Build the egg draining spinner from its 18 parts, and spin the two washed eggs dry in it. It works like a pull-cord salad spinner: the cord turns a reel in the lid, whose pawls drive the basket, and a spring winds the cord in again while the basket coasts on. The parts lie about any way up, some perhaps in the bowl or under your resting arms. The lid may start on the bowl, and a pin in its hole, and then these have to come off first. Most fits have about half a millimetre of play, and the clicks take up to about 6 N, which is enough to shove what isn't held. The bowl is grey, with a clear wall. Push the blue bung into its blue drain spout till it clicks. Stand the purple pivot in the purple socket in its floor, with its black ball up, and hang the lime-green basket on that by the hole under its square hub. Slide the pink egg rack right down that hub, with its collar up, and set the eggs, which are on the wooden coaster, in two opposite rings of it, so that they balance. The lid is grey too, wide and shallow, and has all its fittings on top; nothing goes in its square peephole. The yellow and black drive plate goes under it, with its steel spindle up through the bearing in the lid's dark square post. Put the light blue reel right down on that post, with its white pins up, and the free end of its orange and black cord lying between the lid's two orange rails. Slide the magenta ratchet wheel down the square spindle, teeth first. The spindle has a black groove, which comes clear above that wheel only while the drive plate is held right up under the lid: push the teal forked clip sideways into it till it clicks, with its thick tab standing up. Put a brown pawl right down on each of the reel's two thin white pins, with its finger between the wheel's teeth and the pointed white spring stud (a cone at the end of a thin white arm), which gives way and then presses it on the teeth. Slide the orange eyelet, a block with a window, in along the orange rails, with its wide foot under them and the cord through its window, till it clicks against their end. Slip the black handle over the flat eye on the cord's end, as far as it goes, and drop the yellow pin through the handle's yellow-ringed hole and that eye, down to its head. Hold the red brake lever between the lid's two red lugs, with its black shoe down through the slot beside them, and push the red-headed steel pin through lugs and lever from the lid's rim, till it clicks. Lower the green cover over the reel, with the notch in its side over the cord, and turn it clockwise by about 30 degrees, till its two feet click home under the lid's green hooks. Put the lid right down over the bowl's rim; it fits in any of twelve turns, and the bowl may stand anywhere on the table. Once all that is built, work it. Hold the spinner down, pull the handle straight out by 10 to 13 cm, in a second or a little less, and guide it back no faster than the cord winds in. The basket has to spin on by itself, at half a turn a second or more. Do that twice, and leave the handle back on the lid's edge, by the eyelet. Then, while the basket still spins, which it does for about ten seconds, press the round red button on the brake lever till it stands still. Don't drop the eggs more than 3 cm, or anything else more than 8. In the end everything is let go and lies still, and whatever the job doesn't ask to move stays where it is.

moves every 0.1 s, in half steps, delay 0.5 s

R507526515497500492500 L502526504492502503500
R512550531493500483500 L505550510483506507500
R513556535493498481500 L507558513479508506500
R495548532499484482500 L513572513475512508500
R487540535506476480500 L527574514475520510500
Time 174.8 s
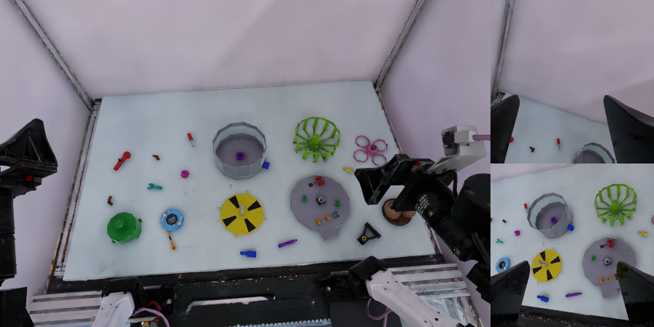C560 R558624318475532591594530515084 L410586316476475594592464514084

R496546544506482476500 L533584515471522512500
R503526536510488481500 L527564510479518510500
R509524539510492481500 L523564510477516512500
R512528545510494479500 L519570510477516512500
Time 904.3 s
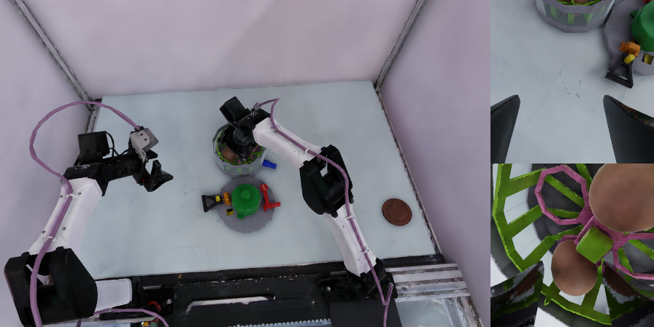C560 R481714385480591537579537452055 L437686357569550552560501420083

R500492500
R500492500
R500492500
R500492500
R500492500
R500492500
R498492500
R498492500
R500492502
R500492502
R500492502
R498494500
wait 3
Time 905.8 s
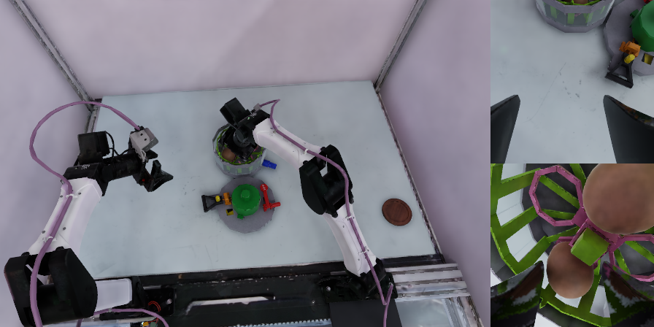C560 R482715384481591537579537451055 L437686357569550552560501420083

hold
R506490500 L525500518500502500500
R512480501 L547500536
R518464495 L566502553500504500500
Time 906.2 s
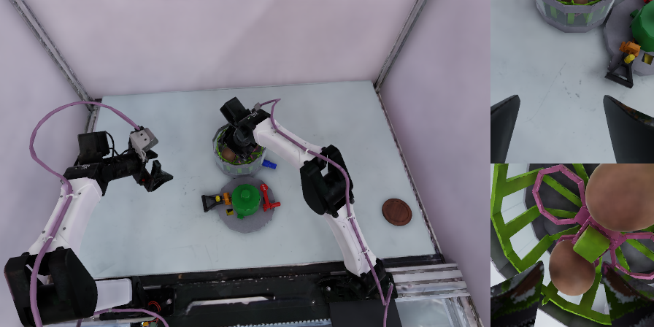C560 R482714384480591538579537452055 L437686357569550552560500420083

R521450490 L575500568
R523454488 L557494565
R525450484 L545492560508496501500
R526450480494500496500 L540490555508496501500
R523444462501490490500 L529490544508496501500
R518432447507482485500 L517490534506496500500
R516438447511480485500 L506488523506496500500
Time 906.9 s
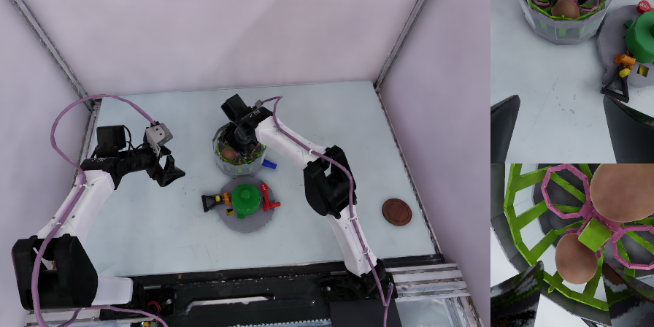C560 R483709384479590539579539452055 L447688362572551548556498417083

R519452433516474477500 L503488518506496502500
R517476417517468469500 L503488518506498502500
R518502407519464463500 L503490516506498502500
R515510409523460462500 L505492514
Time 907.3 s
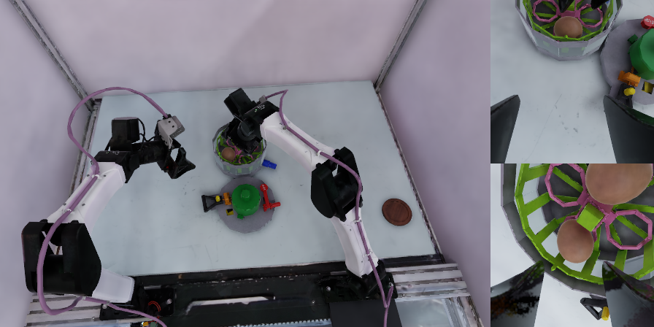C560 R486701382480590539579539452055 L453689368572551548556498417083

R515512417529460464500 L505498508
R514508427535460467500 L504500504
R511508433537460467500 L500500502
R509508435537462467500
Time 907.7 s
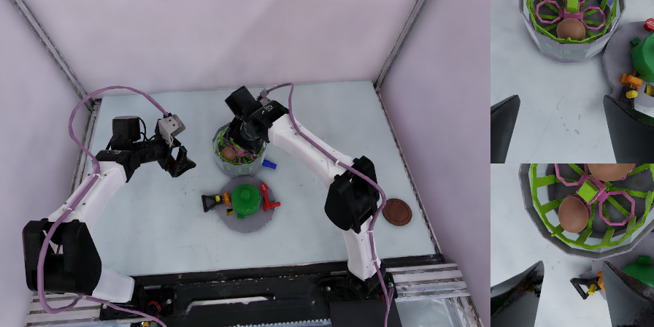C560 R489690373482587546586537464055 L453688369571550549557499418083

R505516442535464469500
R504526452530470472500
R505532462526476476500
R504526478522482482500
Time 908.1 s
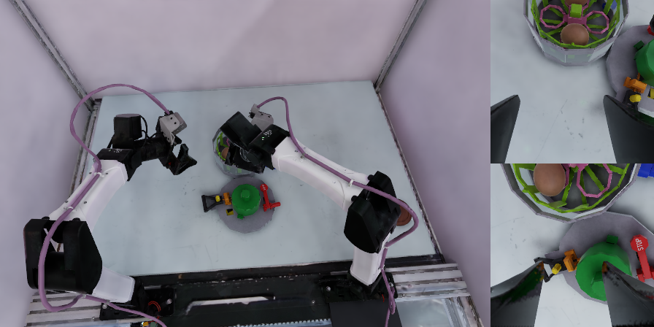C560 R492690358486584552596525485055 L453687370570550550558501418083

R499524486517486485500
R497520490515488487500
R497524490513490489500
R497526486511490489500
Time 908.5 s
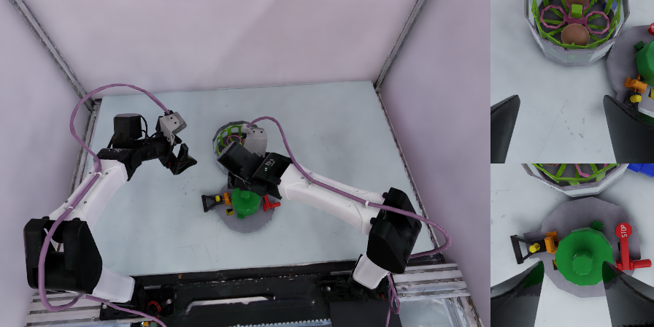C560 R494692346486578561599514505055 L453687370570550550558501418083

R497526486509490489500
R497522488509490491500
R497522488509490491500
R499522490509492491500
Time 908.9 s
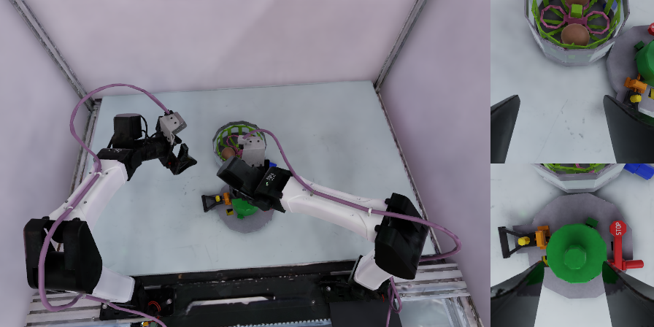C560 R495694343486574566599508512055 L453687370570550550558501418083

R496518494507494493500
R494514496505496492500
R496512498504496494500
R496514498502496494500
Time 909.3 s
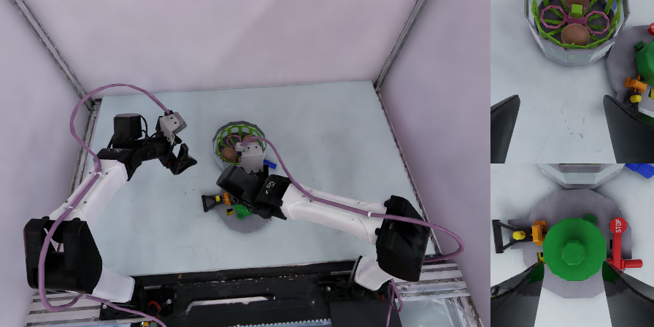C560 R495696341486573567599505516055 L453687370570550550558501418083

R496514498502496494500
R496514498502498494500
R498512498
R500512500
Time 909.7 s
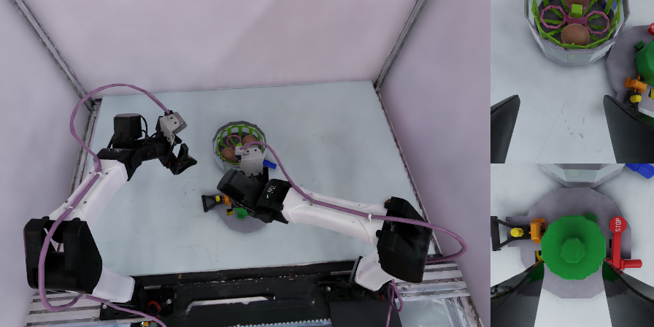C560 R496697340485571569598504517055 L453687370570550550558501418083

R502514500
R502514500
R502514500
R502510500
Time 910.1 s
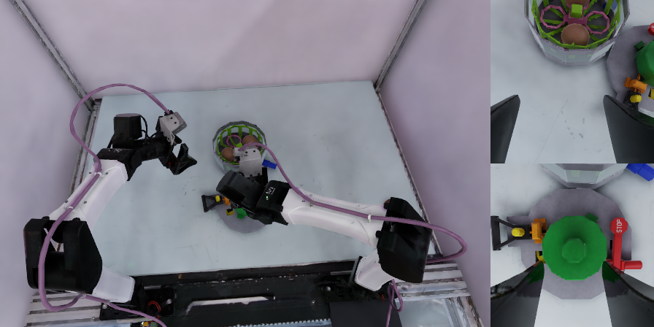C560 R495697340485570570598503519055 L453687370570550550558501418083

R500504500
hold
hold
R501512508
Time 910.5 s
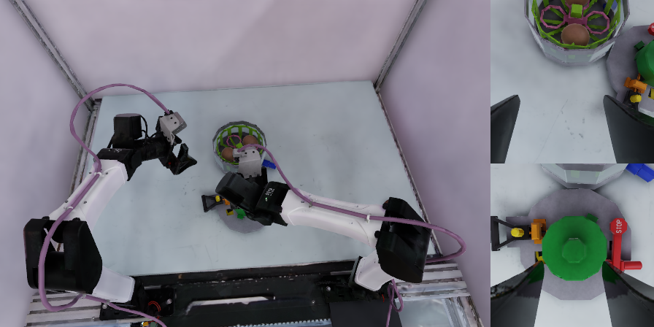C560 R495698340486570570598502519055 L453687370570550550558501418083

R501522514
R501524516
R501526516
R499522516
R499520518
R499516516
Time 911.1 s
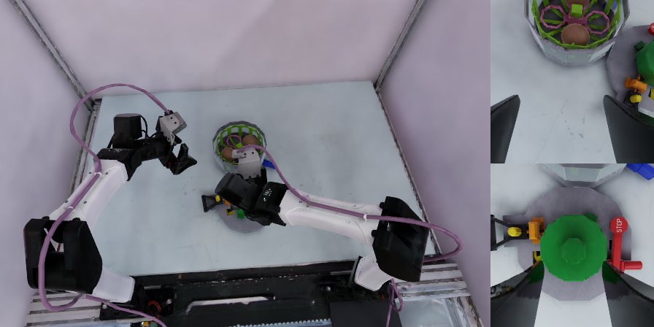C560 R495699340486570570598501519055 L453687370570550550558501418083

R497516514
R497516512
R497518512
R497520514
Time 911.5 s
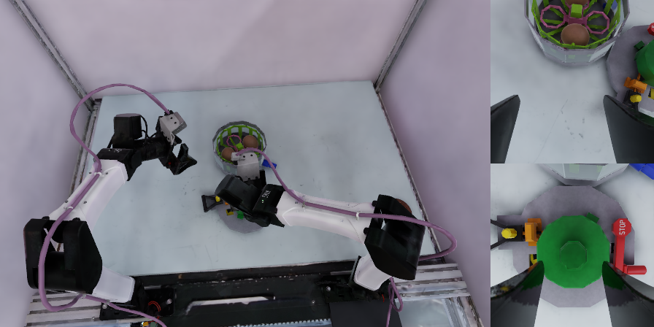C560 R495703341487570570598500519055 L453687370570550550558501418083

R497514512
R497508508
R498504504
R500502504
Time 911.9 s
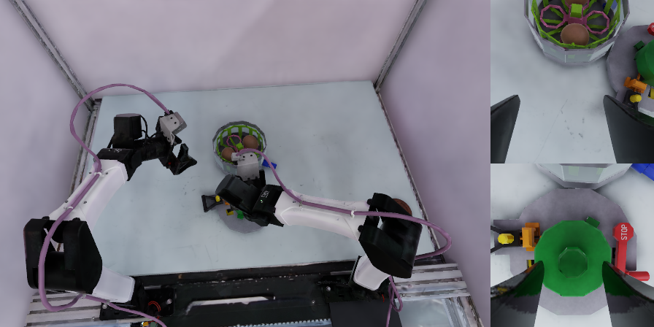C560 R495705342487570570598500519055 L453687370570550550558501418083

hold
hold
R498502500496500502461
R496502496496498502461
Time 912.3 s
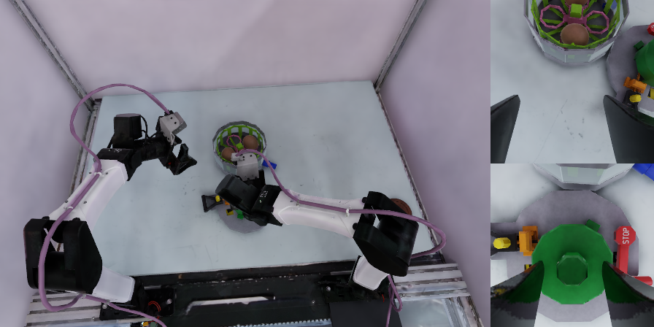C560 R494707343487570571598499519055 L453687370570550550558501418083

R494500496496498500472
R496502496498498500488
R496500496498498500488
R496500496498500500488
